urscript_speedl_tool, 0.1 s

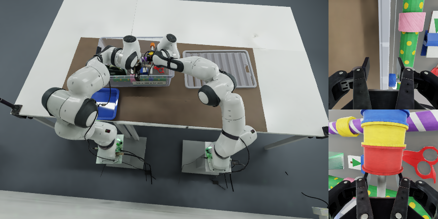R -85 1069 854, -42 89 15, 91 42 5, 50. L -170 1007 683, 1 100 -2, -2 2 100, 49. Camera 1171, 1 92 39, 100 -1 0

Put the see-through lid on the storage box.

speedl(in_tool([0.000, 0.000, 0.000, 0.00, 0.00, 0.00]), a=5) # right
rq_move(111) # right
speedl(in_tool([0.000, 0.000, 0.000, 0.00, 0.00, 0.00]), a=5) # left
rq_move(111) # left
